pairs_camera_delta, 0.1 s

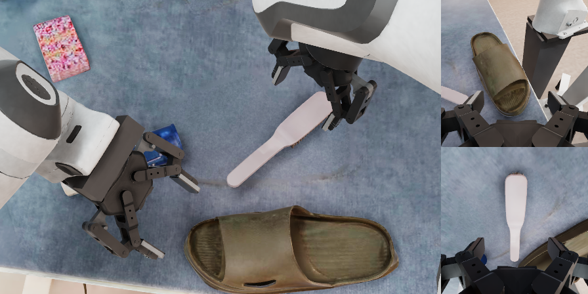R 111 -61 814, -22 54 82, 69 68 -26, 85. L -56 91 755, 68 56 48, -45 83 -32, 85. Camera 857, 0 -35 -94

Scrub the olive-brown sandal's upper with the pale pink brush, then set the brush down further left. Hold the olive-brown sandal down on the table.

R: position x=+0 y=-1 z=-1 rotation rx=+0.0 ry=+0.0 rz=+0.0 grip=+1 | L: position x=+0 y=+0 z=+0 grip=+1
